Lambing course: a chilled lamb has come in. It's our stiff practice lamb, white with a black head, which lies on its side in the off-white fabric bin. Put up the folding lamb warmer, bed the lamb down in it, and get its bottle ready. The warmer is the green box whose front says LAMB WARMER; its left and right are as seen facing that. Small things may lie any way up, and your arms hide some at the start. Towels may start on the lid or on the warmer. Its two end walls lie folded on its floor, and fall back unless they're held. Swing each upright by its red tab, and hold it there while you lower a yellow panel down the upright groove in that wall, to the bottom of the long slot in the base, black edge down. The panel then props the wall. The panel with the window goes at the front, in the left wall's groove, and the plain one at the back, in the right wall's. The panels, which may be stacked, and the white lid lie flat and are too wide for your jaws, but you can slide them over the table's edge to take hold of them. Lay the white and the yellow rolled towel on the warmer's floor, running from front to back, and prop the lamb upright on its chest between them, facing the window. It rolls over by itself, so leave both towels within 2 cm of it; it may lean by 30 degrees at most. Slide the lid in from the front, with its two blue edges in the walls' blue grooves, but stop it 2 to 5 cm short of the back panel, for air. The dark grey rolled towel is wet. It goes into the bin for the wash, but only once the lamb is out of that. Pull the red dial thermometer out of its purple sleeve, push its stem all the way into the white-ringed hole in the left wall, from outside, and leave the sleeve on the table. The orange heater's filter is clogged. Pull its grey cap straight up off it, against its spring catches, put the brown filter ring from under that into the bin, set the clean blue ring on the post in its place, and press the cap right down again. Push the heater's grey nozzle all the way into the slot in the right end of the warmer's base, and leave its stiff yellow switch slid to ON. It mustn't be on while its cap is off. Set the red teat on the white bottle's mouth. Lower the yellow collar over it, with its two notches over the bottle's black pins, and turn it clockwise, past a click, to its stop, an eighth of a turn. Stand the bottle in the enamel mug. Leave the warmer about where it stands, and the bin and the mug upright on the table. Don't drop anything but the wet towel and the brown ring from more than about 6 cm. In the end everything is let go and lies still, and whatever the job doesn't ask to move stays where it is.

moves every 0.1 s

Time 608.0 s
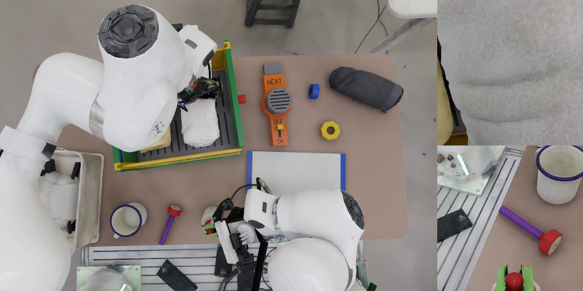C587 R490668203426562473466500594014e591580124 L486661283514599501598486514072e419593177

L509534500
L502531501
L498529501
L501532501
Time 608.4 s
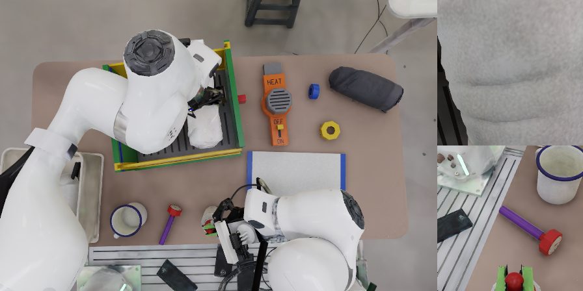C587 R490668203426562473466500594014e591580124 L487674283513599501598487514072e420594178

L502533501
L502531501
L501527501
L501520501
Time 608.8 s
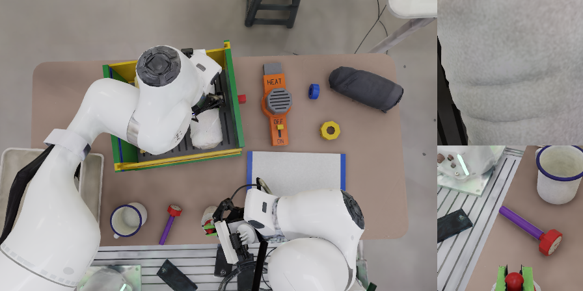C587 R490668203426562473466500594014e591580124 L487686283513599501598487514072e421595180

L501517500
L501515501
L501512501
L501509501
